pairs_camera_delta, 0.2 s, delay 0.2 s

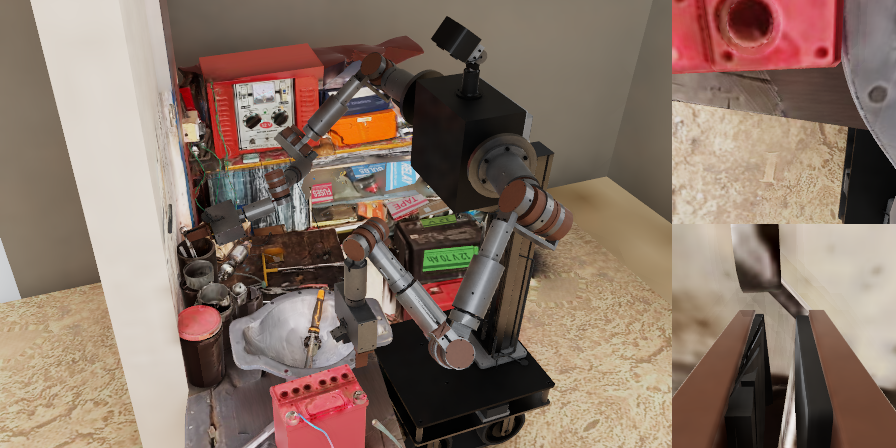R -415 32 1941, -92 36 -16, -34 -53 78, 7. L 42 284 1531, 1 83 56, -34 -52 78, 72. Camera 1358, 0 -83 -56

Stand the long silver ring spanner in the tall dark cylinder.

R: position x=+0 y=+22 z=+15 rotation rx=+0.0 ry=+0.1 rz=+0.0 grip=-7 | L: position x=+0 y=+0 z=+0 rotation rx=+0.0 ry=-0.1 rz=-0.1
